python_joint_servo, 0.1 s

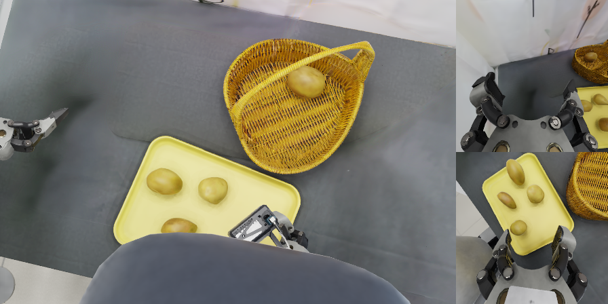R joints -114 -67 65 -134 -79 -17 56, 213 -28 104, 35 58 -74, 78 -61 -11, 88. L joints 118 -86 -123 -125 64 -38 -21, 350 357 229, 93 -23 -28, -24 -97 0, 121. Camera 191 13 1034, 16 4 -99, 23 -97 0
right.servo_j([-1.995, -1.175, 1.134, -2.333, -1.387, -0.298, 0.971])
right.gripper.move(0.088)
left.servo_j([2.057, -1.496, -2.146, -2.176, 1.110, -0.670, -0.372])
left.gripper.move(0.121)

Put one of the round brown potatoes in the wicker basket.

right.servo_j([-2.026, -1.165, 1.110, -2.340, -1.400, -0.297, 0.970])
